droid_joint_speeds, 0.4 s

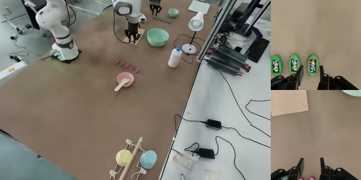R joints 10 9 23 -133 -6 141 -52, 430 -240 133, 0 0 -100, 100 2 0, 37. L joints 2 5 -17 -158 7 163 66, 371 418 46, -1 0 -100, -100 -4 1, 36. Camera 861 -1142 883, -21 53 -82, 89 45 6

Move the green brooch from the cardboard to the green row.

[0.00, 0.00, 0.00, 0.00, 0.00, 0.00, 0.00, 0.58, -0.08, -0.34, 0.02, 0.00, -0.25, -0.33, 0.17, 0.59]
